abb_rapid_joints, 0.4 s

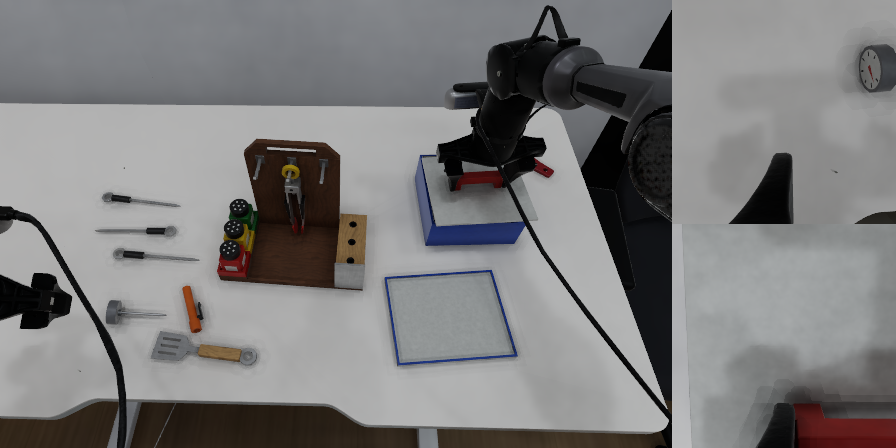R joints 13 131 -99 -4 57 11, 459 -217 98, 9 -5 -100, 5 -100 5, 72. L joints 17 68 -24 -10 30 26, 216 348 158, 34 -1 -94, -1 -100 1, 80. Camera 9 -10 634, 56 1 -83, 2 -100 0
T_ROB_R: MoveAbsJ [12.7,130.6,-98.6,-4.0,56.6,11.4], vmax, fine, tool0;
T_ROB_R: g_MoveTo 72.0;
T_ROB_L: MoveAbsJ [16.8,68.0,-24.5,-10.4,30.4,26.0], vmax, fine, tool0;
T_ROB_L: g_MoveTo 79.7;

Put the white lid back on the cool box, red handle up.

T_ROB_R: MoveAbsJ [12.6,130.4,-99.1,-3.8,55.7,11.2], vmax, fine, tool0;
T_ROB_R: g_MoveTo 31.5;
T_ROB_L: g_MoveTo 79.9;
